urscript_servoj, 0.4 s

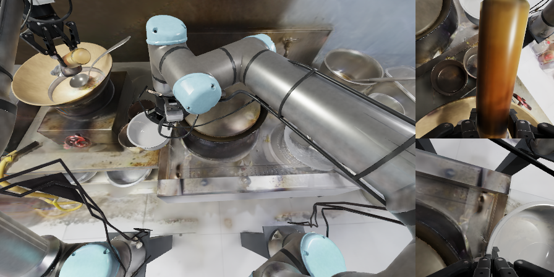R joints 119 -83 92 -101 -80 16, 397 118 272, -4 17 -99, -23 96 17, 3. L joints 91 -67 48 -56 -95 -55, 563 420 409, -25 -8 -96, -81 57 16, 42. Camera 80 4 753, 48 -3 -88, -4 -100 1
servoj([2.0790, -1.4408, 1.5980, -1.7710, -1.4031, 0.2794]) # right
rq_move(246) # right
servoj([1.5836, -1.1712, 0.8415, -0.9848, -1.6542, -0.9515]) # left
rq_move(134) # left

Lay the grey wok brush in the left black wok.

servoj([2.1570, -1.3240, 1.4555, -1.7394, -1.4019, 0.2406]) # right
rq_move(255) # right
servoj([1.6542, -1.1162, 1.0266, -1.1998, -1.6857, -0.9829]) # left
rq_move(250) # left
